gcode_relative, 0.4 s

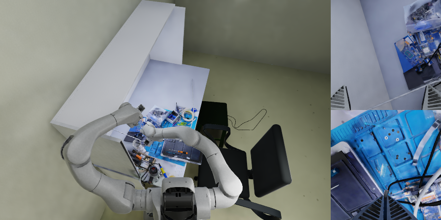R 510 90 68, 23 -22 -95, 70 71 0, 1. L 521 285 392, 51 26 -82, -53 -66 -53, 119. Camera -142 31 1435, 57 1 -82, -2 -100 -3

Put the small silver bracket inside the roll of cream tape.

T1 G91 G1 X-0.9 Y0.3 Z3.1 A0.3 B0.4 C-0.3 S0.0
T2 G91 G1 X0.0 Y0.0 Z0.0 A0.0 B0.0 C0.0 S119.3
